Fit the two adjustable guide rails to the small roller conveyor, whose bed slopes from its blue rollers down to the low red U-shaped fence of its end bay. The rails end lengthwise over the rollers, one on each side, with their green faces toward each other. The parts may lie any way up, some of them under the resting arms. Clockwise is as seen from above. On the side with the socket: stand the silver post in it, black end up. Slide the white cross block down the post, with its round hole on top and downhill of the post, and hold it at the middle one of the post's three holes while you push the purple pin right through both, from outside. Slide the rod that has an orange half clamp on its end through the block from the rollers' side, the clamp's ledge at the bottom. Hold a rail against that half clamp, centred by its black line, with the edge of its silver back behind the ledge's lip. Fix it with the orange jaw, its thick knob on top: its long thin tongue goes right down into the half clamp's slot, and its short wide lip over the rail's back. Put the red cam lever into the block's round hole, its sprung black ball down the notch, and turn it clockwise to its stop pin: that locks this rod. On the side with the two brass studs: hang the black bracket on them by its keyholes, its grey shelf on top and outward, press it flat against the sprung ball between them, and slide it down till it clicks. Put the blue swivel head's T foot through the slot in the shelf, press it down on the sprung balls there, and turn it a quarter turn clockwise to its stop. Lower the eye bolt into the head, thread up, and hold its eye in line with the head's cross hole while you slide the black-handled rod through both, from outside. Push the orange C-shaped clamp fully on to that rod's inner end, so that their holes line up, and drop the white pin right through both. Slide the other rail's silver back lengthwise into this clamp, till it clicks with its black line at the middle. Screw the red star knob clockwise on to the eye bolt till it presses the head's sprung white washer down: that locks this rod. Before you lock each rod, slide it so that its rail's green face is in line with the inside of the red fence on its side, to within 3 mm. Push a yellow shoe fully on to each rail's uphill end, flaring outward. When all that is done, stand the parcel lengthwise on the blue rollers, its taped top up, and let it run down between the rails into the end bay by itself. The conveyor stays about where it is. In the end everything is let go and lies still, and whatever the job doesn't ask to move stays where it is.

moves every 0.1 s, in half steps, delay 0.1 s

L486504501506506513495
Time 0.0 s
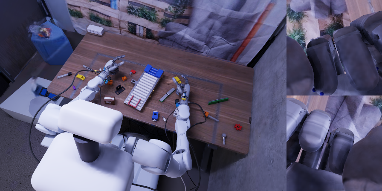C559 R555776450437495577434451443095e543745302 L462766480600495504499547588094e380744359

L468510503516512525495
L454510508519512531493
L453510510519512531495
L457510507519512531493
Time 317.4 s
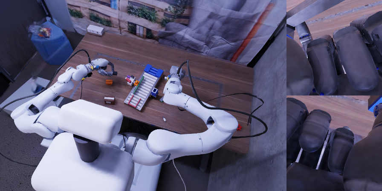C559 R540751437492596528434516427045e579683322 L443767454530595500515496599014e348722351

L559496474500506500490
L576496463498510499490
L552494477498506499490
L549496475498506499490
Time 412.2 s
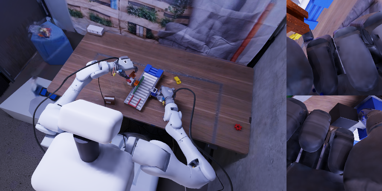C559 R523782423468589533448513415012e563730285 L478755442504595532567474570045e378742360

L557552482469486478490
L552560481470486480490
L549562482473486482490
L532542488484492488490e516510484
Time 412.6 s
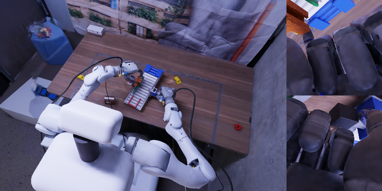C559 R523782423468589533448513415012e563730285 L488765440515598513556481581045e386747355

L528538488485494489490e511508488
L527538493485492489490
L527542490484492491490
L524530491488494493490
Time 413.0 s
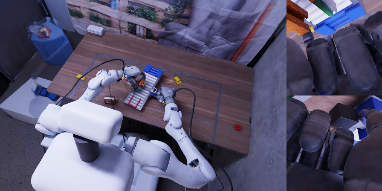C559 R523782423468589533448513415012e563730285 L493773438521598504550486585045e389749352

L517522494494498494490
L515520495
L510520494
L510516494498498499490
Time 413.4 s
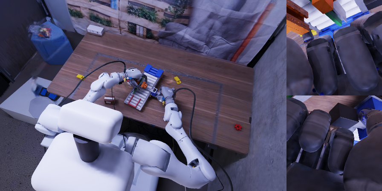C559 R523782423468589533448513415012e563730285 L496778437524597501548487587045e392750351

L510514494
L510514494
L510514494
L508510498
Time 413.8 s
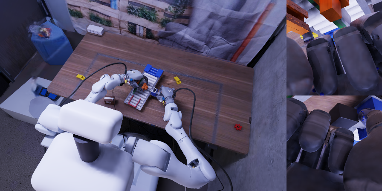C559 R523782423468589533448513415012e563730285 L497780436524597500547488587045e392751350

L505504499
hold
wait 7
L504500498501498503490
L505498496502498504490
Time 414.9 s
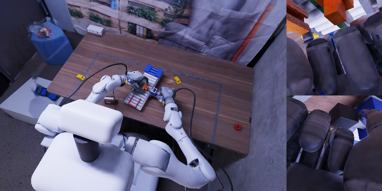C559 R523782423468589533448513415012e563730285 L498781436524597501547488587045e393751349

L507498492
L504500493
L503502495
L505500496
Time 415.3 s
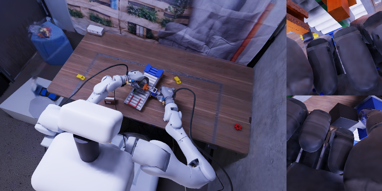C559 R523782423468589533448513415012e563730285 L499781436523597502547487588045e393751349

L505502496
L503500495
L502500497
L504500498
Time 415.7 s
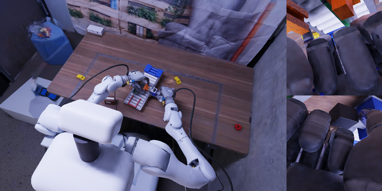C559 R523782423468589533448513415012e563730285 L500781435523597502547487588045e394751348

L505502496
L505502496
hold
hold
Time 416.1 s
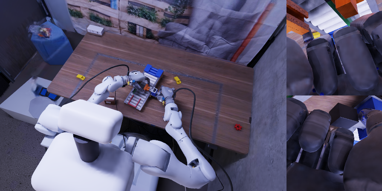C559 R523782423468589533448513415012e563730285 L501781434523597502547487588045e394751348

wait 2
L505500496
L510500494
L514500492
L519500488
L516500488
L517500487
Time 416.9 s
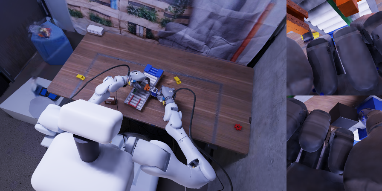C559 R524782423468589533448513416012e563730285 L501781435522597502546488588045e395751348

L517500487
L518500485
L518500485
R496498500 L518500485
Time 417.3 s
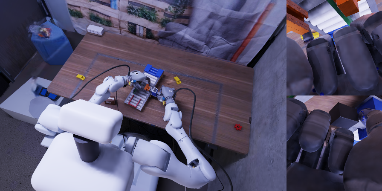C559 R524782423468589533448513416012e563730285 L501781435522598502545488588045e396752348

R496498500 L516500484
R496500500 L515502486
R496500500 L515502486
R496498500 L515500486
R496498500 L515500486
R496500500 L515502486
R496498500 L515502486
R496498500 L515500486
R496498500 L515500486
R496498500 L515502486
R496498500 L515502486
R496498500 L515500486
R496498500 L510500490498504499490
R496498500 L506500494499506502490
R496498500 L504500498501506503490
R496498500 L500500500
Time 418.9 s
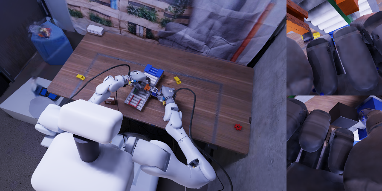C559 R524782423468589533448513416012e563730285 L502781435522598502546488588045e396751349

L496502502
L499502502
L502502501
L503502499
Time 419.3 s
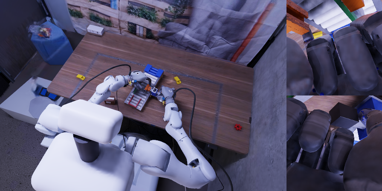C559 R523782422468589533448513416012e563730285 L503781434521598502548488587045e396751349

hold
L503502499
hold
hold
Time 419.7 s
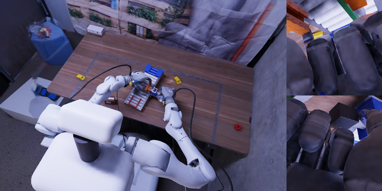C559 R523782423468589533448513416012e563730285 L503781434521598502548488587045e396751349

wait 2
L501500498
L505500496
L505500496
L505500496
hold
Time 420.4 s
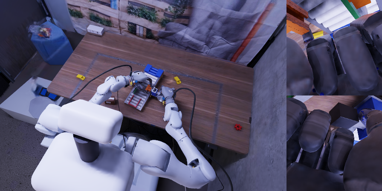C559 R523782423468589533448513416012e563730285 L504781433521598502548488587045e397751349

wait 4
L502500497
L504500498
L504500498
L504500498
L504500498
L504500498
L504500498
L504500498
L504500498
L504500498
L504500498
L504500498
L504500498
L504500498
L504500498
L504500498
L501500498
hold
R500500500500500500518 L500500500500500500517
R500500500500500500518 L500500500500500500517
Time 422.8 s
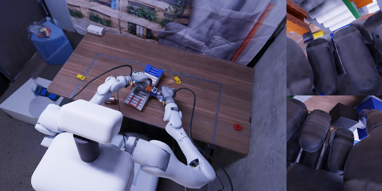C559 R523782423468589533448513416012e563730285 L504781433521598502548488587045e397751349

R500500500500500500513 L501500498500500500516
R512506500
R512506500
R509504500
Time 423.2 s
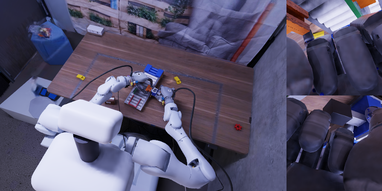C559 R522781423467588533449513415025e563730285 L504781433521598502548488587056e397751349

R509504500
R509504500
R506502501
R504496500 L499496502
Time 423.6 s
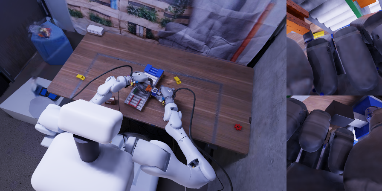C559 R523782423467588533448513415025e563730285 L505781433521598502548488587056e397751349

R504492500 L500492500
R504484498 L502486497
R506478497 L505480496
R506472494 L508474493
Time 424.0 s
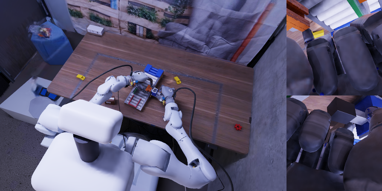C559 R523780422467589533448513415025e563729285 L505779432521598502548488587056e397752349

R507468495 L509470492
R504478498 L508478493
R503490499 L505490499
hold
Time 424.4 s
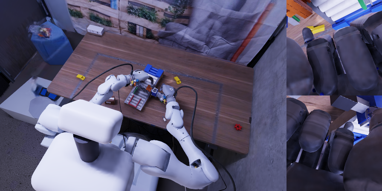C559 R524775422467588533448513415025e565727284 L506775431521598502547488587056e398752349

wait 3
L495482485
L485464473
L477446459
L469440450502500501500
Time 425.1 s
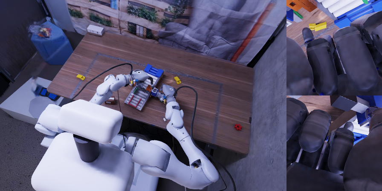C559 R524775422468589533448513415025e565727284 L504770428520598502548488587056e397752347

L474448441509508512500
L477462439518514522500
L491488451520516525500
L501508462521518528500
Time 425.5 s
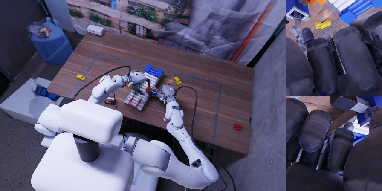C559 R524775422468589533448513415025e565727284 L499762417511599508553487584056e394752345

L506522469523520529500
L511522472523520529500
L509526473521520528500
L511524472521520528500e499490534
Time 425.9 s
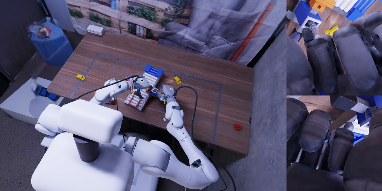C559 R524775422468589533448513415025e565727284 L500766412492597523566488574056e393751349

L510528474523520529500
L513528473524520527500
L514530471522520526496
L515532469522520526500
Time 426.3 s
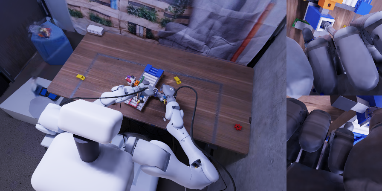C559 R524775422468589533448513415025e565727284 L502771407478589540576490564056e394750354

L517534470525522526500
L521534468525522526500
L523538467526520524500
L526540466525520521500
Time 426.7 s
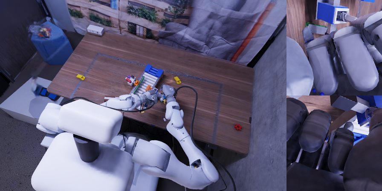C559 R524775422468589533448513415025e565727284 L504778403469575558585495552055e398749356

L530544464526522519500
L533546466529522519500
L541550461529520519500
L548552456528518516500e540510474
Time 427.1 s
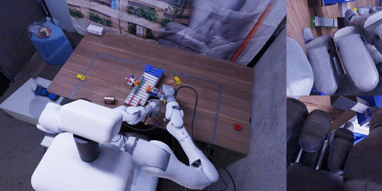C559 R524775422468589533448513415025e565727284 L509785399468559574591497541055e401750356

L557544452517514510500e548510468
L560540447508508507500
L542522466
L540516470
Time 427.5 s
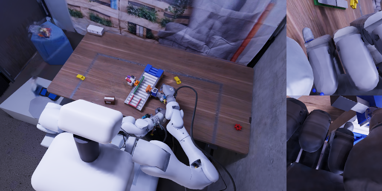C559 R524775422468589533448513415025e565727284 L519793392470545584594499534055e410751351

L541512477
L542512475
L525506484
L520504489
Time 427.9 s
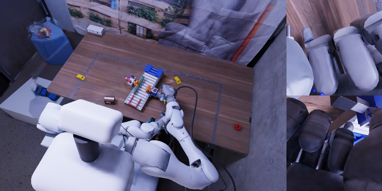C559 R524775422468589533448513415025e565727284 L526796387470545585594500533055e417751348

L520506489
L521506487
L518504489
L517504491
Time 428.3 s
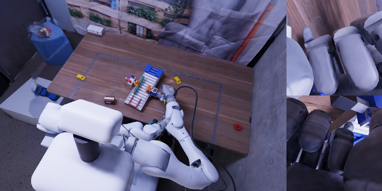C559 R524775422468589533448513415025e565727284 L529797385471545585594500533055e420750347

L517504491
L514502492
L514502492
L510502494e505502487
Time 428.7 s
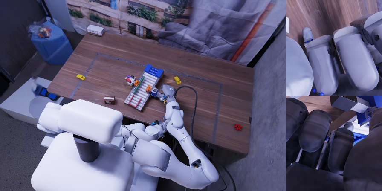C559 R524775422468589533448513415025e565727284 L532798383470545584594500533055e423750346

L505500496e501502489
L499504497
hold
hold
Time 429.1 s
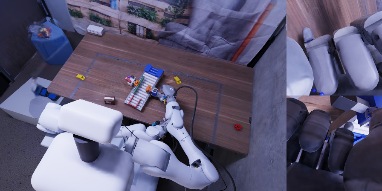C559 R524775422468589533448513415025e565727284 L533797383471544585594499533055e424750344

L501500498502496501479
L502498497502488501479
L504508493500488500484
L505522491500494500493
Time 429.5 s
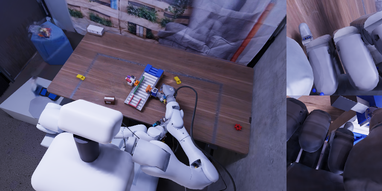C559 R524775422468589533448513415025e565727284 L533797383467543584593499538031e426750343

L501526494
L500524496
L502514497
L501510498
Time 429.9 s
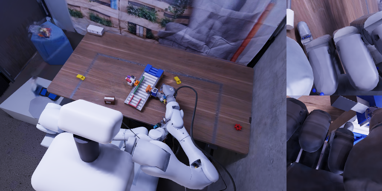C559 R524775422468589533448513415025e565727284 L534802383465543583592499539025e428749341

L502504497
hold
L501502498498500499476
L501502498498500499476
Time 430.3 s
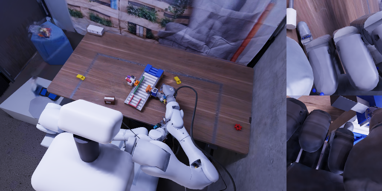C559 R524775422468589533448513415025e565727284 L534802382465543583592499539017e428749341

L501500498500500500493
L499500497500500500493
L499502497500500500493
L499498497
L499494497
L500488500
L500486500
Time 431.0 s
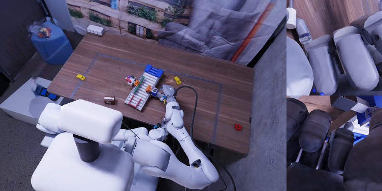C559 R524775422468589533448513415025e565727284 L534802382465543583592499539010e428749341

L500478500
L499472502
L499468502
L498466503
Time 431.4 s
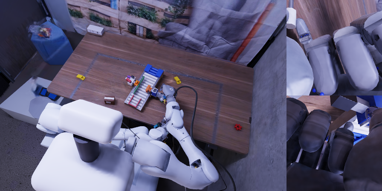C559 R524775422468589533448513415025e565727284 L534797382465543583592499539010e428749341

L498480503e499502490
L500492504e500502488
L499502497
hold
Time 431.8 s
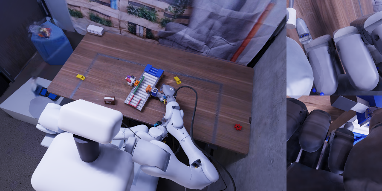C559 R524775422468589533448513415025e565727284 L534794382465543583592499539010e428749340

hold
hold
R516492496
R534482489
R554472487500502500509
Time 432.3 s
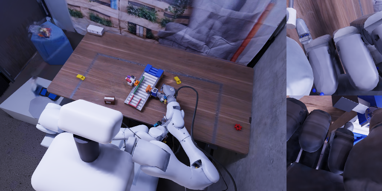C559 R526775421467589533448512415025e566725283 L534794382465543583592499539010e428750340

R563466486503502499509
R569462484503500499511
R572466483501500498508
R565470487
